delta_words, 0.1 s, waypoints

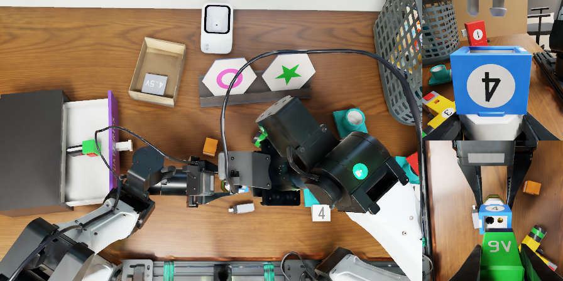R 87 614 144, -37 92 13, 0 -14 99, 27. L 53 728 157, 99 12 0, -2 14 -99, 39. Camera 900, 2 94 33, 100 -2 0

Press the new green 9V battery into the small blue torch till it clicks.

R right 0 cw 1 close 27 L right 1 up 1 away 1 tipaway 0 close 39
